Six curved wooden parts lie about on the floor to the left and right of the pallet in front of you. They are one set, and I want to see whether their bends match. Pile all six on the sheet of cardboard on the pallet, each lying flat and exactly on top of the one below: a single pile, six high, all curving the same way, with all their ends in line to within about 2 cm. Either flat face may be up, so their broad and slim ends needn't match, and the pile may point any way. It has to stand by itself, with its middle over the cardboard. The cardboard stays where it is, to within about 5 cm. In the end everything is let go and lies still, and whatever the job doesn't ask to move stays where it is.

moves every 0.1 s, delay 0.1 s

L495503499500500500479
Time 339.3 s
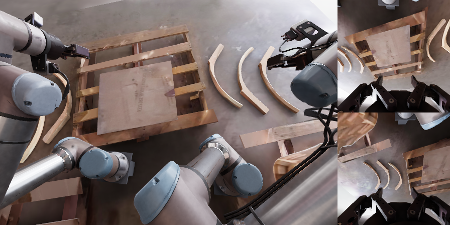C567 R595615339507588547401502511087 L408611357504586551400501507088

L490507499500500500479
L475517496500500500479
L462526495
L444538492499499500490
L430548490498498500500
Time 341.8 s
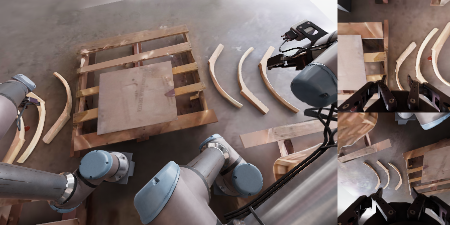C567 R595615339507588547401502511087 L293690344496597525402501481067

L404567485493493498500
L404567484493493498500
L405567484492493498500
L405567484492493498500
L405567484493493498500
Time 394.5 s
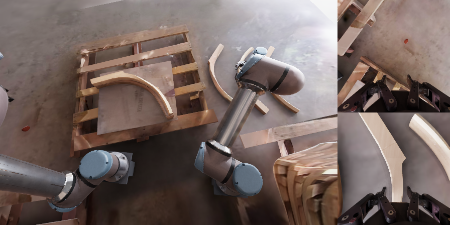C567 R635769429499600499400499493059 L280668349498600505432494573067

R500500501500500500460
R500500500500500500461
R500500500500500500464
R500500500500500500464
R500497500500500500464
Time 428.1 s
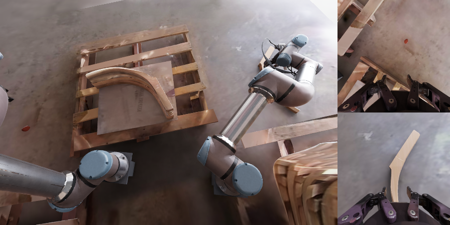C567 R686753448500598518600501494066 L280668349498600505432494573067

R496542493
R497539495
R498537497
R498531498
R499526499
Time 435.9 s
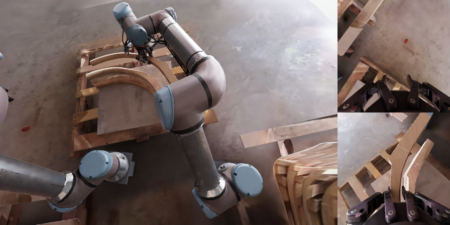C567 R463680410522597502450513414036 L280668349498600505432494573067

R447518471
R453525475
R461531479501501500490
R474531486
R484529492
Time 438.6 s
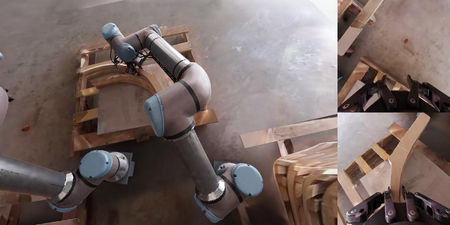C567 R445695401522597503449514415036 L280668349498600505432494573067

R500500500
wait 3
R500500500500500500530
R500500500500500500530
R500500500500500500530
R500500500500500500530
R500500500500500500525
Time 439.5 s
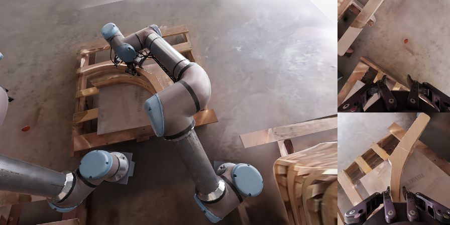C567 R445695401522597503449514415055 L280668349498600505432494573067

R500500500500500500511
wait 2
R500495500
R500489500
R500472500
R500456500
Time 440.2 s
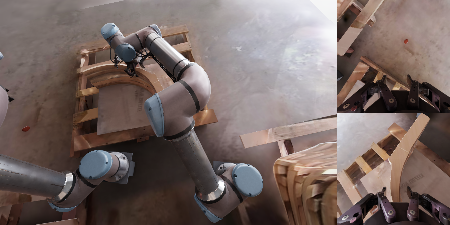C567 R445694401522597502449514415066 L280668349498600505432494573067

R510435502
R519420503500501500500
R542421507500505500500
R562427510500509500500
R581445513501513500500
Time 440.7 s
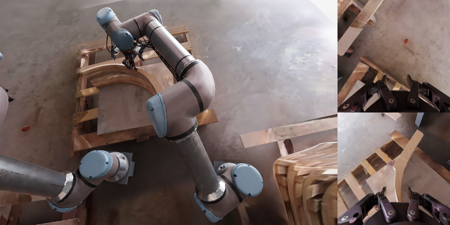C567 R451674402522597502447514416066 L280668349498600505432494573067

R595461515501516500500
R603479515500518500500
R607490516500519500500
R609498516500519500500
R610502516500519500500
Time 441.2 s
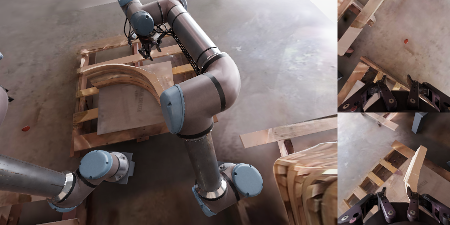C567 R480665406523597498434514426066 L280668349498600505432494573067

R607504516500519500500
R603505515501518500500
R593505514501515500500
R585504512501513500500
R571503510500509500500
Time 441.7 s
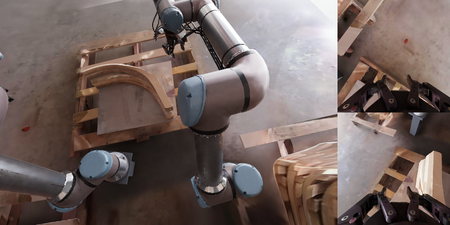C567 R511667410522597494421514440066 L280668349498600505432494573067

R561503509500506500500
R546502506500504500500
R534501505
R522500503
R513500502
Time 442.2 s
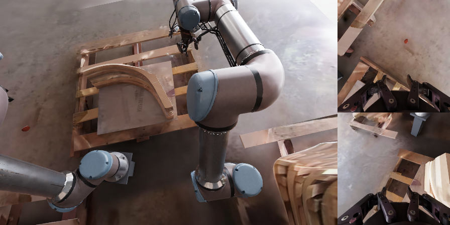C567 R525667412522597493418514444066 L280668349498600505432494573067

R507499501
R504499500
R502499500
hold
hold
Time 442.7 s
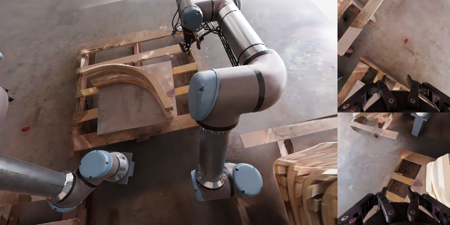C567 R528667412521597493418514444066 L280668349498600505432494573067

hold
hold
hold
hold
hold
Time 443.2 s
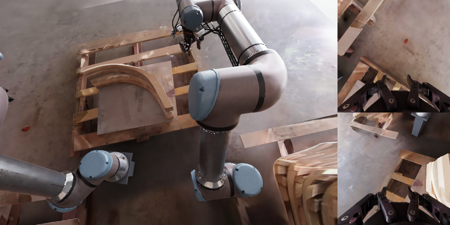C567 R528667412522597493418514444066 L280668349498600505432494573067

hold
hold
hold
hold
hold
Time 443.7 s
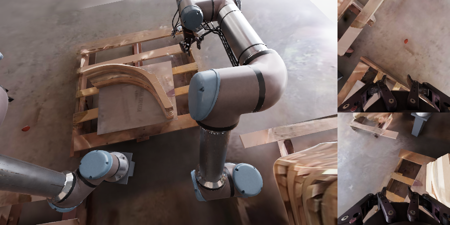C567 R528667412522597493418514444066 L280668349498600505432494573067

done
